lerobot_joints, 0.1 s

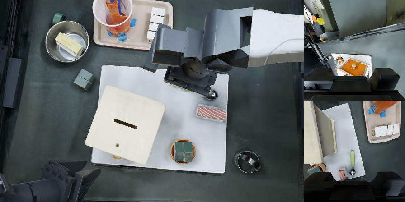R joints -6 114 97 -67 2 12, 18 -104 112, 4 10 -99, 97 -26 1, 44. L joints -44 100 75 -44 -22 60, -201 142 134, 2 -50 -87, 23 85 -48, 43. Camera -118 4 705, 13 2 -99, 7 -100 -1
{"right_j1.pos": -6.3, "right_j2.pos": 114.3, "right_j3.pos": 96.7, "right_j4.pos": -66.6, "right_j5.pos": 1.9, "right_j6.pos": 11.5, "right_grip.pos": 59, "left_j1.pos": -43.9, "left_j2.pos": 100.1, "left_j3.pos": 74.6, "left_j4.pos": -44.1, "left_j5.pos": -22.2, "left_j6.pos": 60.3, "left_grip.pos": 59}

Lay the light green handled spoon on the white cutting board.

{"right_j1.pos": -6.5, "right_j2.pos": 113.4, "right_j3.pos": 97.0, "right_j4.pos": -66.7, "right_j5.pos": 1.7, "right_j6.pos": 11.4, "right_grip.pos": 61, "left_j1.pos": -43.9, "left_j2.pos": 100.1, "left_j3.pos": 74.6, "left_j4.pos": -44.1, "left_j5.pos": -22.2, "left_j6.pos": 60.3, "left_grip.pos": 60}
